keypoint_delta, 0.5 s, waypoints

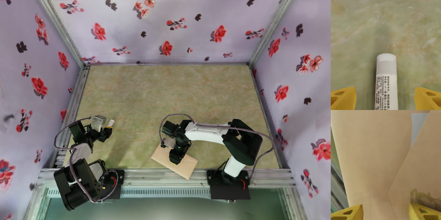R 49 913 248, -15 94 -31, 45 35 82, 38. L -331 887 415, 29 59 76, 93 2 -37, 49. Camera 937, -1 86 50, 100 1 0

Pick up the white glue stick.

R498431513423487553401474556 L498527505495499505504497501
